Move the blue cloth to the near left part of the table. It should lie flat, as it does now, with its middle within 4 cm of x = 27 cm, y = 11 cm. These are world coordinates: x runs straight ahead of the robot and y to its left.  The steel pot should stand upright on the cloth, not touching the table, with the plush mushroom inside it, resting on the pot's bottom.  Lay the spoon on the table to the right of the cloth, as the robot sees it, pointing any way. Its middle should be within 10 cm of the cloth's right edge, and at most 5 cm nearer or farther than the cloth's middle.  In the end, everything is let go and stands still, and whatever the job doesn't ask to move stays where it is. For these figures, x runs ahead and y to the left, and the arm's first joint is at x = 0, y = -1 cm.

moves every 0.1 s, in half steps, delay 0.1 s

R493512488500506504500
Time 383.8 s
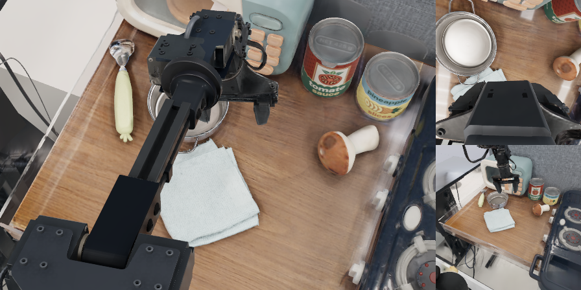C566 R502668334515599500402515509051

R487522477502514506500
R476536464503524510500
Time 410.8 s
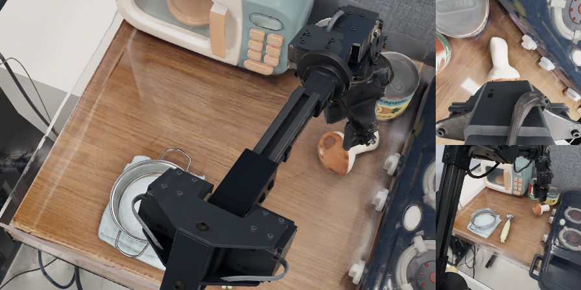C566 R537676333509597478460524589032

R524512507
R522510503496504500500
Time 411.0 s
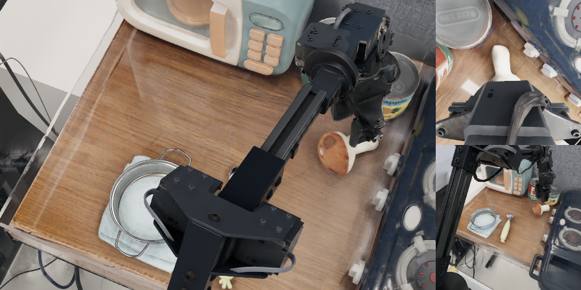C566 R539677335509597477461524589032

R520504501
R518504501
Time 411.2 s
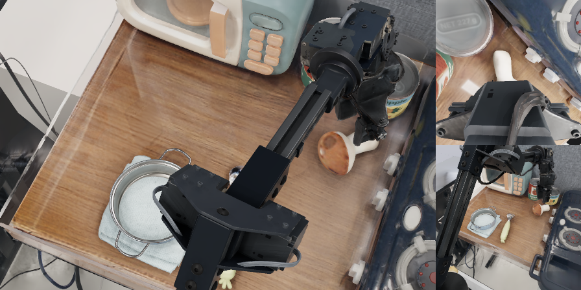C566 R540679336509597477462525589032

R518502501
R516504501
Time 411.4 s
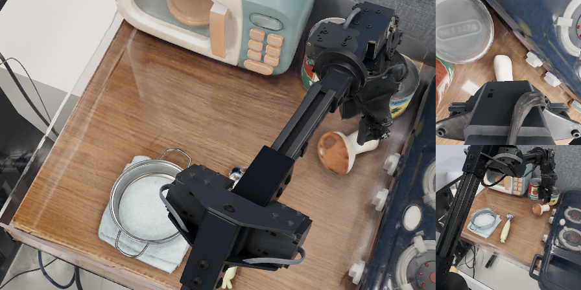C566 R541680336509597477462525589032

R516502501
R512498497
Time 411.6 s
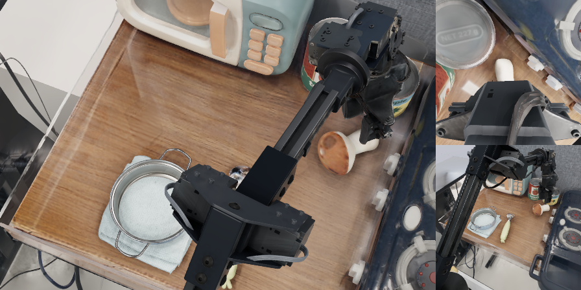C566 R542680337509597477463525589032

R506496494
R506492494
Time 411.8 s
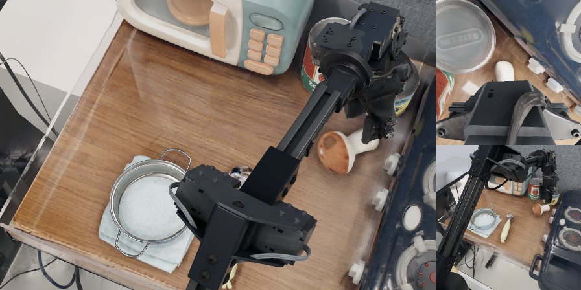C566 R543681337509597477463525589032

R506494494
R506492494
R506492496
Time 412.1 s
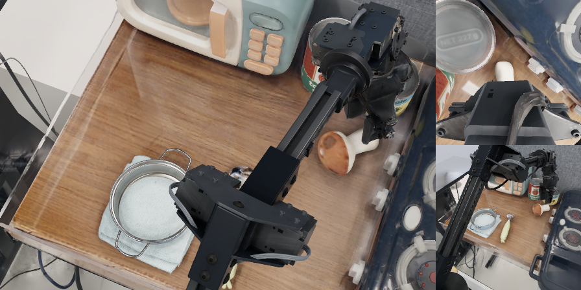C566 R543681337508597476463525589032

R504494496
R502496498
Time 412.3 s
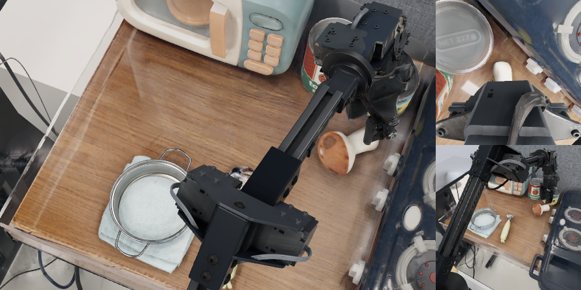C566 R543680337508597476463525589032

hold
hold
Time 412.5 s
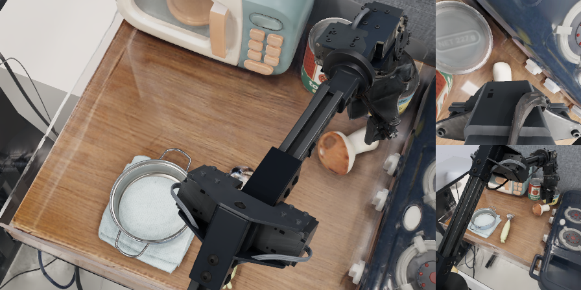C566 R544680337509597476463526589032

R500500500510500503500
R500502502522500507500
R500506502531500512500
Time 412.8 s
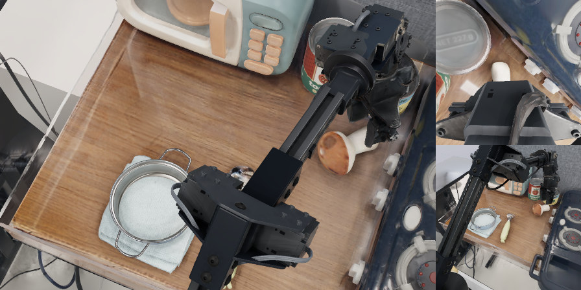C566 R544681336508597477462524589032

R502504504539502514500
R500524504528502508500
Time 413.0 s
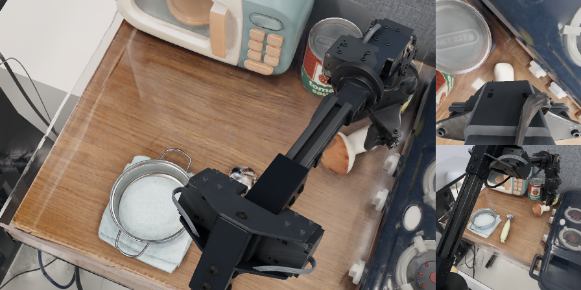C566 R544682336503599488460512591032

R500546500514504503500
R494550504506502502500
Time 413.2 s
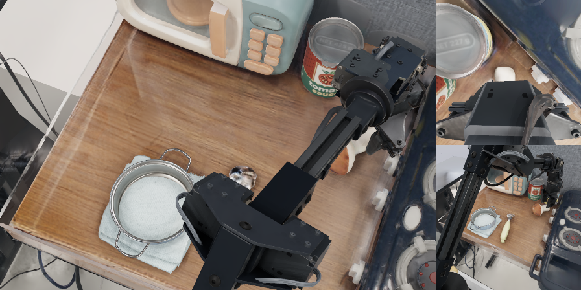C566 R545684336501600496461504592032

R492546504
R492532504502500502468
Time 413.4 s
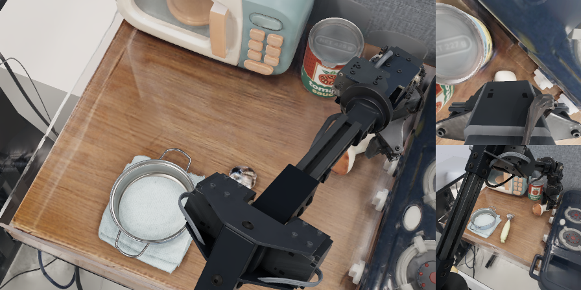C566 R545687336502600498462503592032

R492518502502500502468
R494508504504500502481
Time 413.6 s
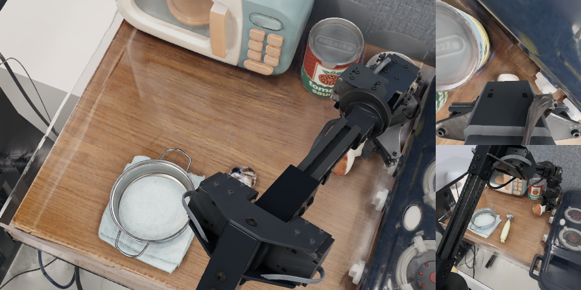C566 R545690336501600497462503592018

R494506504504502502483
R494506506502502502483
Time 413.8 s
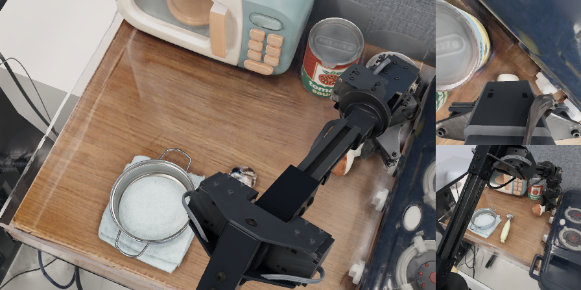C566 R545690336501600498461503592018

R494506504502502500483
R496482502
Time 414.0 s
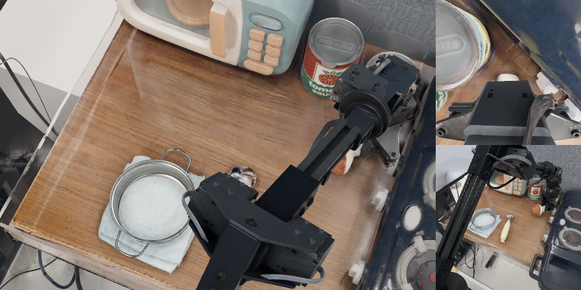C566 R545690336501600498462502592018

R500460500
R500448500
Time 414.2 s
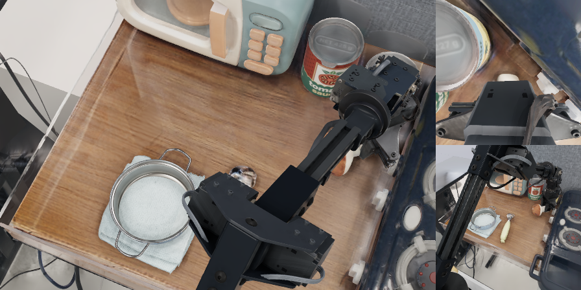C566 R545690336501600498462502592018

R502438502
R502456502
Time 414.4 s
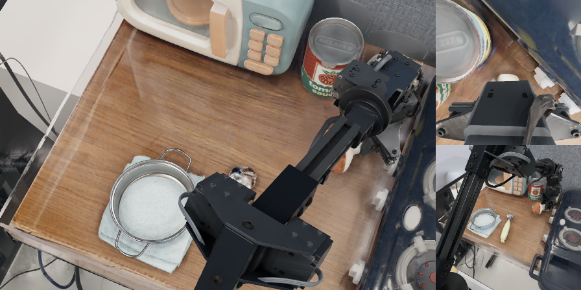C566 R544687335500600497461502592018

R502472504
R500484502
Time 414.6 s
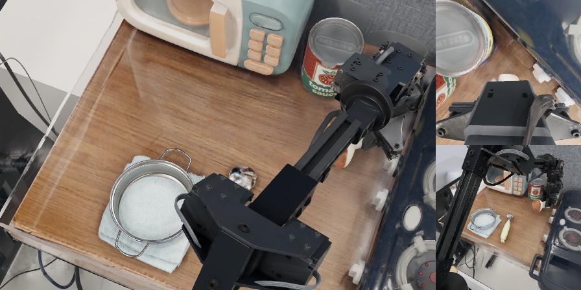C566 R544684336500600498461502592018

R500484504
R500486502
R500486502
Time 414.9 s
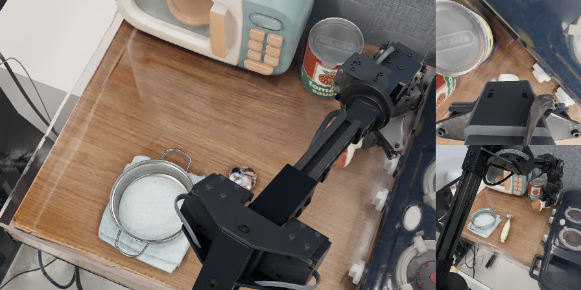C566 R544684336500600498461502592018

R500488504
R500492502
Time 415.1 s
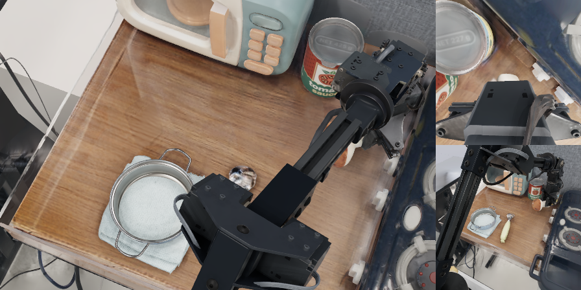C566 R544683336500600498461502592017

hold
hold
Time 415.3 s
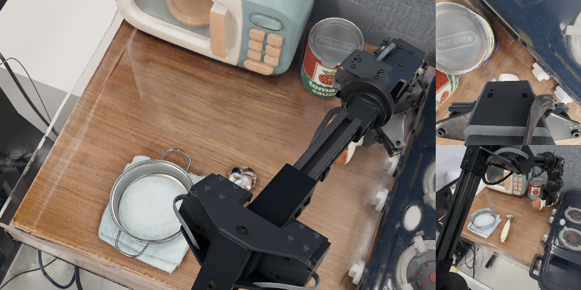C566 R544682336500600498461502592017

hold
R480490493
R461482486
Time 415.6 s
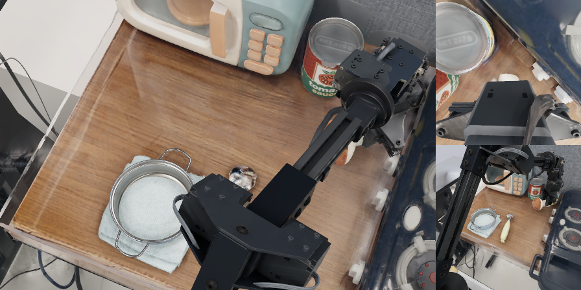C566 R544682336500600498462502592017

R443474480
R433476482
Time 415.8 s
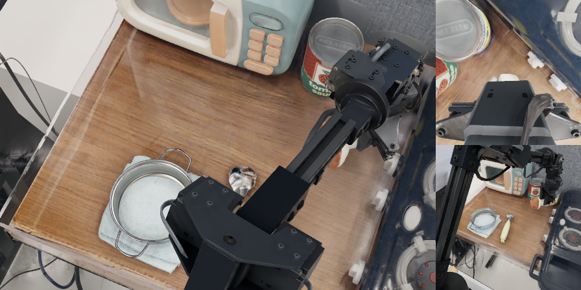C566 R540679333499600497463502593017

R429474484
R453482489
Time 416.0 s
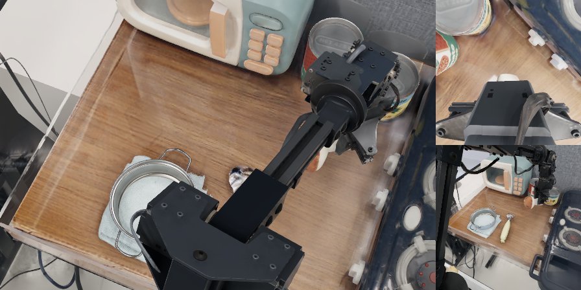C566 R533676331499600497463502593017

R455484489
R443482482
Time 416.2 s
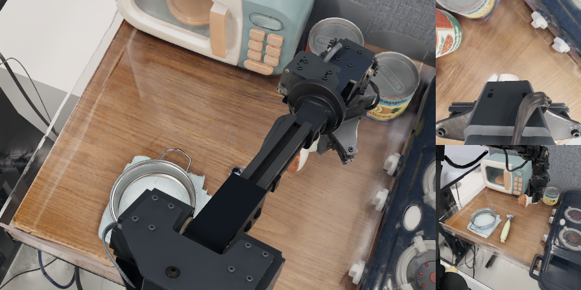C566 R529674330499600498463502593017

R431476480
R449480489
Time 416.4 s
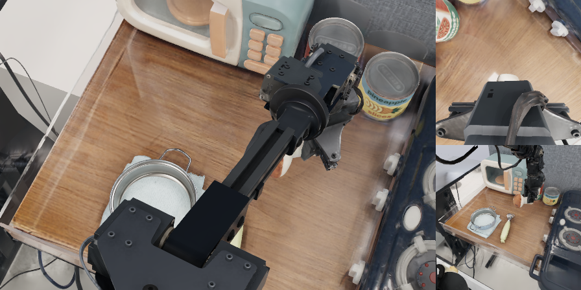C566 R523672328498600497464502593017

R451482489
R443482482
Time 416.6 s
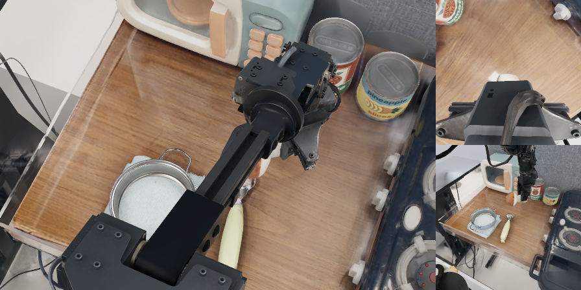C566 R518670327498600498463502593017

R433476480
R451482487
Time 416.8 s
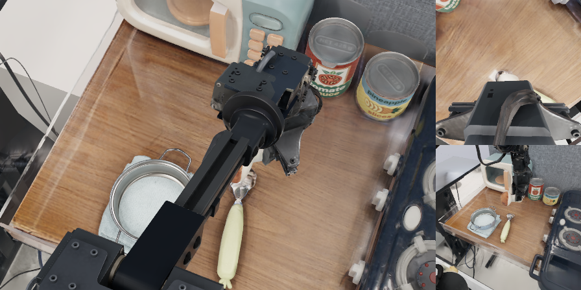C566 R512667325498600498464502593017

R451484485
R443482478
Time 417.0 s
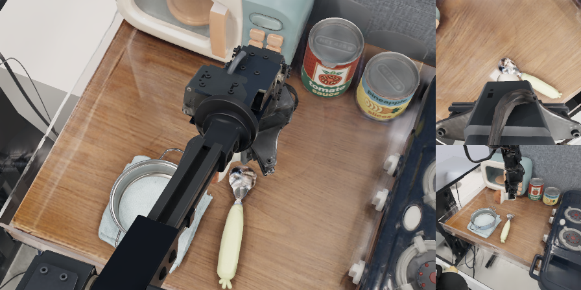C566 R507665324499600499463501593017

R431476476
R449482483
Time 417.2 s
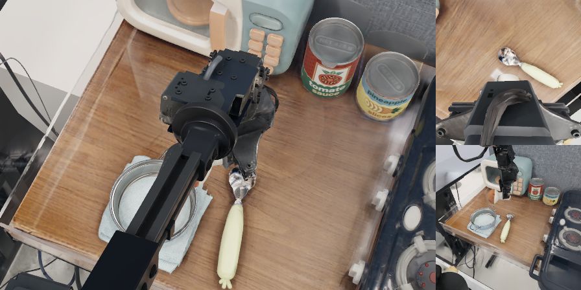C566 R502663322499600500464500593017

R449506481
R443528474
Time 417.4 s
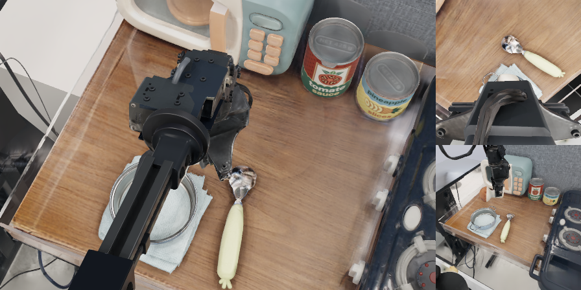C566 R496661320499600500464499593017

R433536474
R455550485
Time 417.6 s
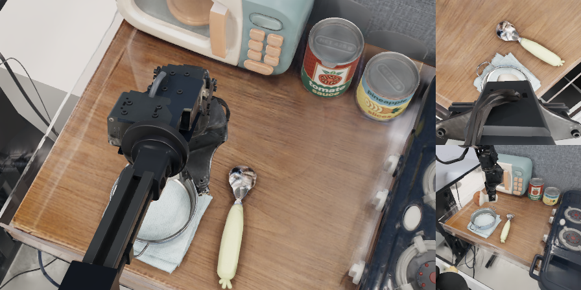C566 R491664317498600498464502593017

R474568492
R486574493
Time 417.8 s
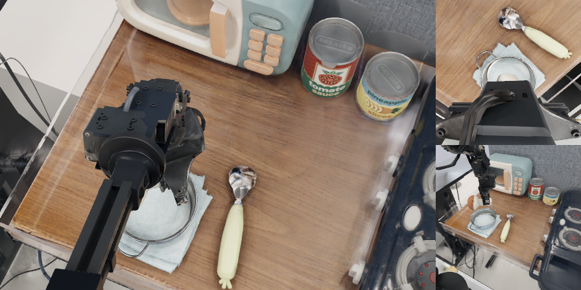C566 R487667317499600500463500593017

R489566491
R492556494
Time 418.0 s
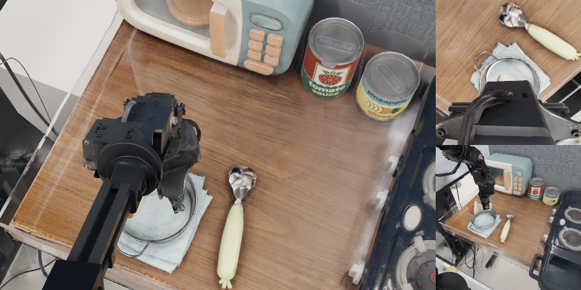C566 R486673317500600500463500593017

R498550496
R498548496
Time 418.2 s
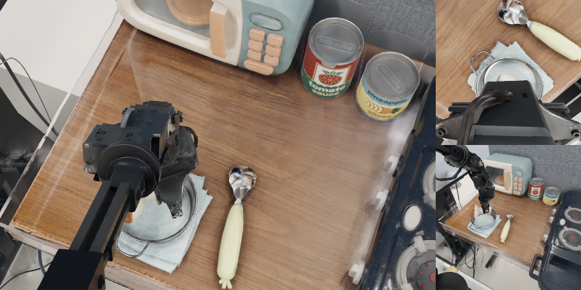C566 R485677317500600500462500593017

R498542494
R498536494
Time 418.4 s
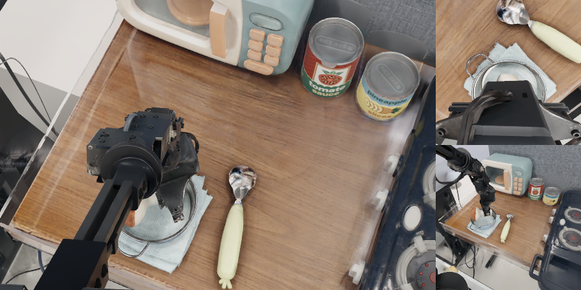C566 R485681317500600500462500593017

R498526494
R498522496
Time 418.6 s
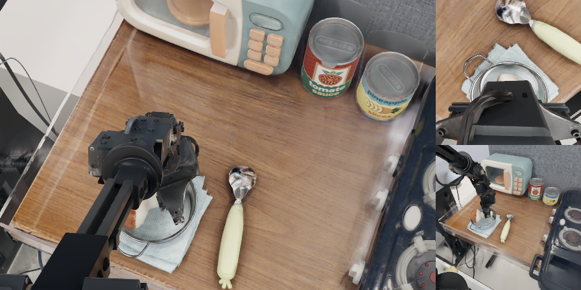C566 R485683317500600500462501593017

R498524496
R500528494
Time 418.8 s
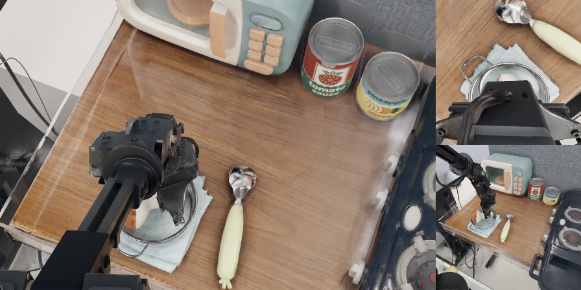C566 R486683317501600500462501593017

R498528494
R498526494
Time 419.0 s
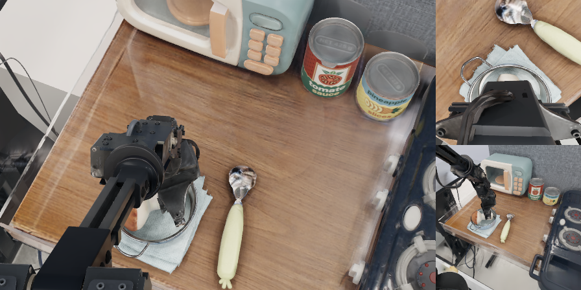C566 R486685317501600500462501593017

R498520494498498502520
R496516494498498502520
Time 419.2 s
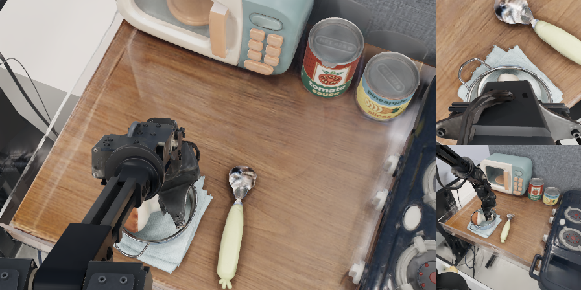C566 R486686317501600500463501593019

R498512496500500500515
R498512494
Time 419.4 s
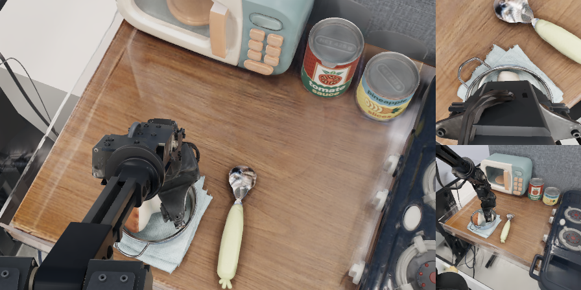C566 R486686317500600500462501593035

R498512494
R498512494
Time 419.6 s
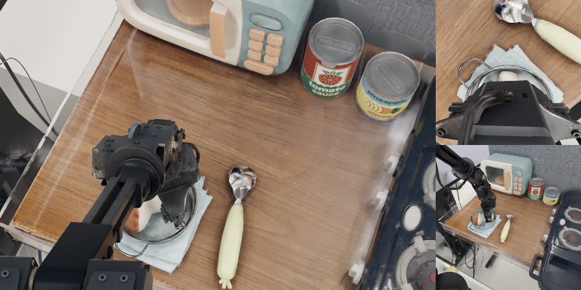C566 R486687317500600500462500593035

R498508498
R498506498
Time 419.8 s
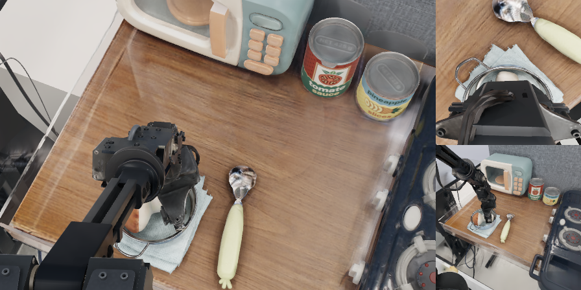C566 R485687316500600499462501593035

hold
hold
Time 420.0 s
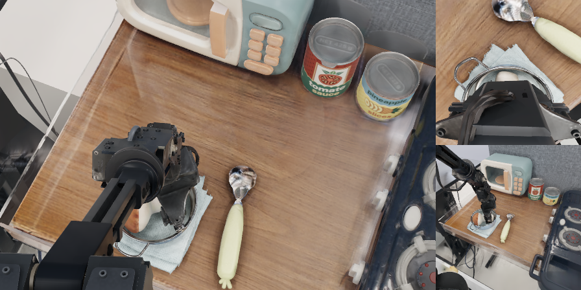C566 R485688316500600499462501593035

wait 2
R500484500
R502466500
R502434502
